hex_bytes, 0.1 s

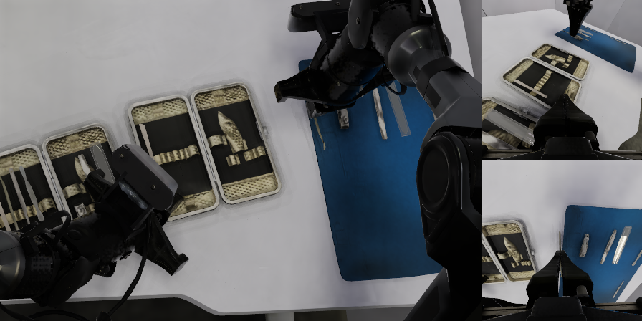R 281 809 380, -1 100 0, 97 1 24, 2. L 105 834 248, 61 62 50, 69 -11 -71, 0. Camera 851, 21 92 34, 97 -22 0

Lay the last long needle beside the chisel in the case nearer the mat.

7F67437FF8038007F0FFF7FC7FA805800800800FFF
